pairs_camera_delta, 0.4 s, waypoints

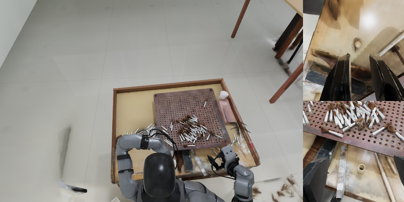R 315 256 852, -32 -25 91, 92 -33 22, 80. L 79 324 939, 13 50 86, -60 -65 46, 23. Camera 1011, -2 -57 -82

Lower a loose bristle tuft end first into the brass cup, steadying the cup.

R: position x=+0 y=+0 z=+0 | L: position x=+9 y=+21 z=+39 rotation rx=-0.5 ry=-0.2 rz=+0.2 grip=+1
